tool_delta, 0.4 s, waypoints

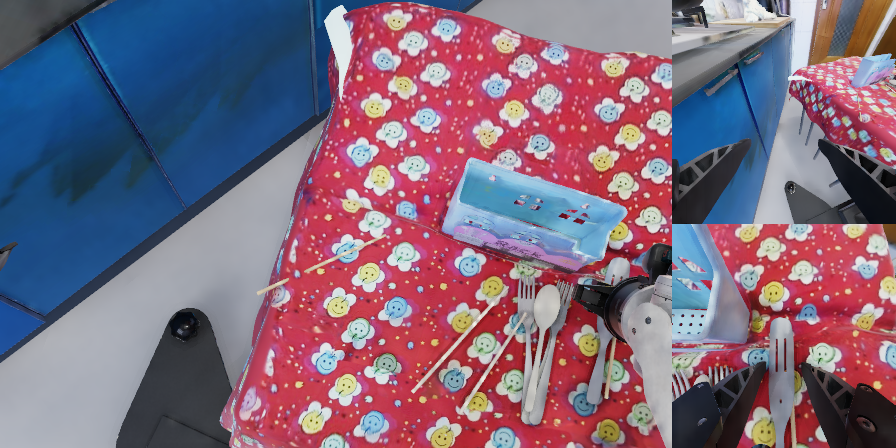R 359 938 195, 11 93 34, 95 0 -31, 44. L -403 792 253, 55 56 62, 74 1 -67, 82. Camera 950, 0 95 31, 100 0 0

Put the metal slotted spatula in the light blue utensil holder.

R501500494499499500456
